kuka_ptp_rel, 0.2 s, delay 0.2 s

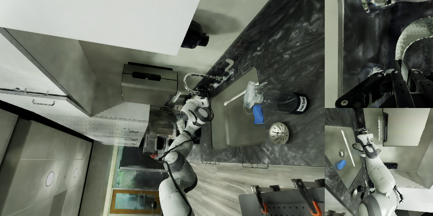R joints 40 82 -40 -56 55 178 88, 898 229 69, 81 3 -59, 59 -9 80, 11. Camera 130 -600 555, 54 83 -14, 2 -18 -98

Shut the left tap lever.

PTP_REL {A1 -0.27, A2 -1.73, A3 2.34, A4 -2.01, A5 -0.08, A6 1.75, A7 -2.15}
GRIP(10.0)
